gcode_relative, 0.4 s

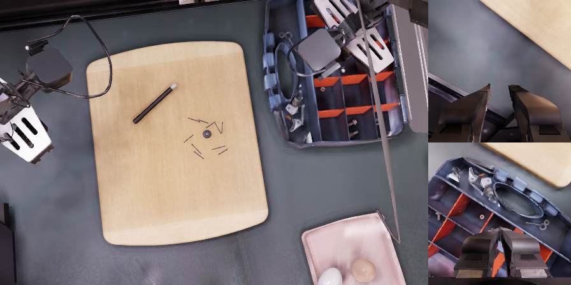R 254 -202 79, -15 27 -95, 86 51 1, 0. L 194 293 123, 0 0 -100, -82 -57 0, 21. Camera 14 24 888, 15 -2 -99, -14 -99 0

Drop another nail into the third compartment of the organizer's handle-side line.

T1 G91 G1 X1.0 Y0.3 Z-10.1 A0.1 B-0.1 C-0.6 S12.0
T2 G91 G1 X0.0 Y0.0 Z0.0 A0.0 B0.0 C0.0 S21.8
